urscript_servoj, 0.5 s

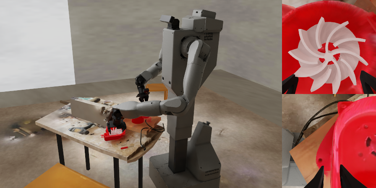R joints 13 -48 28 127 6 -29 56, 278 -79 161, -1 67 -75, 100 1 -1, 23. L joints 33 29 -56 -77 -19 26 66, 563 60 37, -2 -32 -95, -100 8 0, 89. Camera 967 1697 949, -32 -88 -34, -94 34 0
servoj([0.2302, -0.8389, 0.4819, 2.2136, 0.1113, -0.5049, 0.9860]) # right
rq_move(190) # right
servoj([0.5793, 0.5019, -0.9802, -1.3365, -0.3362, 0.4548, 1.1572]) # left
rq_move(3) # left

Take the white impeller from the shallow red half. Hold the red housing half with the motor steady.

servoj([0.2287, -0.8376, 0.4853, 2.2114, 0.1083, -0.5060, 0.9764]) # right
rq_move(255) # right
servoj([0.5773, 0.5006, -0.9806, -1.3377, -0.3416, 0.4554, 1.1489]) # left
rq_move(117) # left
